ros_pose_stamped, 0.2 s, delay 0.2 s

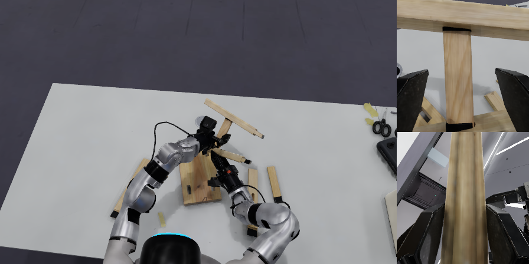R 392 -84 155, 86 51 6, -34 47 81, 34. L 444 -95 211, 64 -59 -48, -56 -80 24, 60. Camera -30 -50 1043, 49 3 -87, 6 -100 0
right_pose: {position: {x: 0.3920, y: -0.0839, z: 0.1550}, orientation: {x: 0.141, y: 0.670, z: 0.493, w: 0.537}}
right_gripper: {position: 0.0339}
left_pose: {position: {x: 0.4439, y: -0.0953, z: 0.2115}, orientation: {x: 0.837, y: -0.201, z: 0.445, w: 0.248}}
left_gripper: {position: 0.0598}

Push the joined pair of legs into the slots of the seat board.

right_pose: {position: {x: 0.3951, y: -0.0850, z: 0.1641}, orientation: {x: 0.129, y: 0.661, z: 0.492, w: 0.552}}
right_gripper: {position: 0.0001}
left_pose: {position: {x: 0.4556, y: -0.1033, z: 0.1971}, orientation: {x: 0.841, y: -0.204, z: 0.439, w: 0.241}}
left_gripper: {position: 0.0605}
